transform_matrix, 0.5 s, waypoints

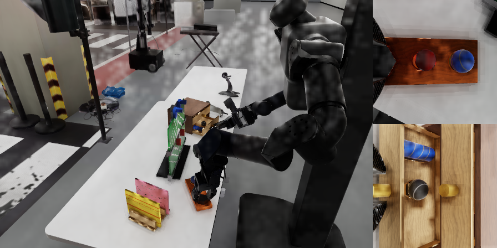R 344 -269 24, 76 -29 -58, -36 -93 0, 33. L 315 315 40, 13 -23 -96, -88 -47 0, 39. Camera 221 1039 797, 19 -85 -50, -98 -21 0
right matrix: 0.537 -0.362 0.762 0.344 -0.212 -0.932 -0.294 -0.269 0.816 -0.004 -0.577 0.024; gripper: 0.033
left matrix: 0.456 -0.881 0.129 0.315 -0.849 -0.474 -0.235 0.315 0.268 -0.003 -0.963 0.040; gripper: 0.039

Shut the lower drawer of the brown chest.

right matrix: 0.532 -0.363 0.765 0.399 -0.208 -0.932 -0.297 -0.291 0.821 -0.002 -0.571 0.027; gripper: 0.032
left matrix: 0.459 -0.879 0.129 0.315 -0.849 -0.477 -0.229 0.316 0.263 -0.005 -0.965 0.032; gripper: 0.000
